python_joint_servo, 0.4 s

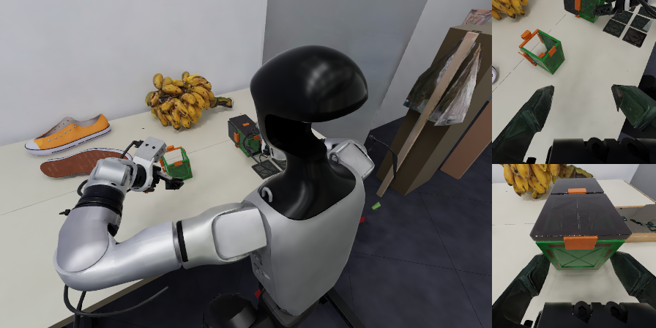R joints -40 -57 47 -3 79 6 -40, 393 -206 43, 89 -9 -44, -11 -99 -1, 81. L joints -54 87 -38 -10 -61 39 -47, 303 148 135, 34 -64 -69, -88 -48 0, 80. Camera -175 232 572, 62 -43 -66, -57 -83 0
right.servo_j([-0.690, -0.993, 0.827, -0.045, 1.381, 0.105, -0.707])
right.gripper.move(0.081)
left.servo_j([-0.945, 1.513, -0.658, -0.173, -1.070, 0.683, -0.812])
left.gripper.move(0.080)

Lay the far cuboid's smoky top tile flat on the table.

right.servo_j([-0.734, -0.953, 0.836, 0.044, 1.372, 0.124, -0.668])
right.gripper.move(0.060)
left.servo_j([-1.000, 1.509, -0.687, -0.103, -0.974, 0.672, -0.967])
left.gripper.move(0.082)
